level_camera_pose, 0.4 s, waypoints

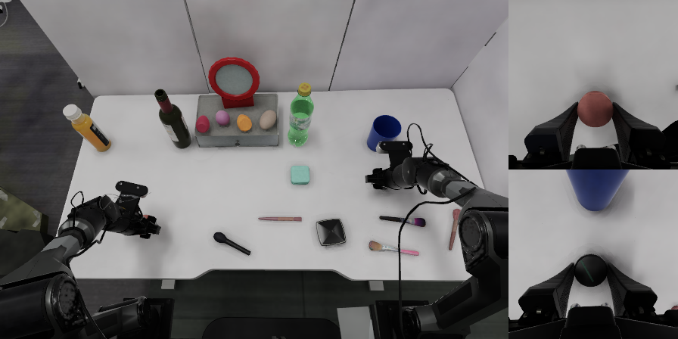R 328 832 357, 0 95 31, 100 0 -1, 54. L -327 804 227, 6 99 15, 96 -2 -28, 56. Camera 854, -4 90 43, 100 5 0
R582708339500595531600500499054 L418701307506599515596498472056

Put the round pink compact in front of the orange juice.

R583709339500595531600500499050 L417699308505598517596499473051
